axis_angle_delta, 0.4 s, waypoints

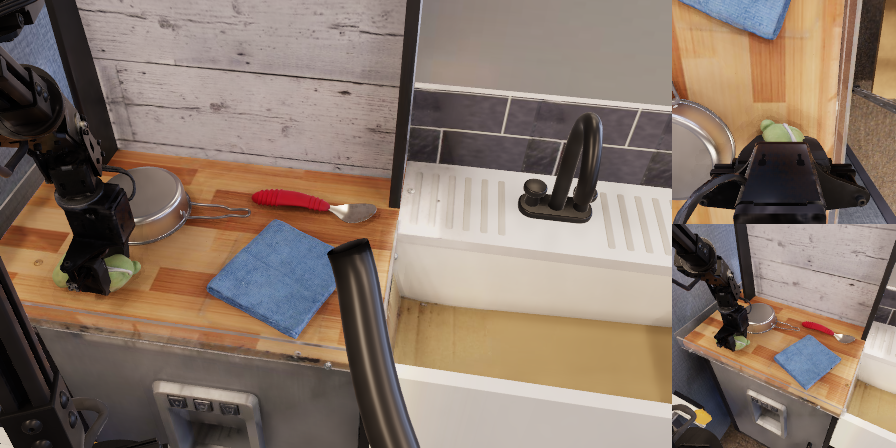R 241 125 157, 0 0 -100, -100 0 0, 29. Camera -121 -158 618, 70 13 -70, 18 -98 0

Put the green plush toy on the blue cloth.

position: 0.5 -1.0 2.9; rotation: -0.58 -0.81 0.00 0.5; gripper: 2.3
